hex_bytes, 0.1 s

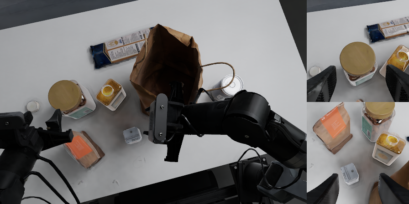R 2 494 38, -66 75 2, 8 4 100, 46. L -244 495 50, -5 71 70, 100 0 6, 60. Camera 791, 2 99 17, 100 -2 0

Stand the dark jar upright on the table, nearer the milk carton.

7C476B86082082A85E781800800800800800800654
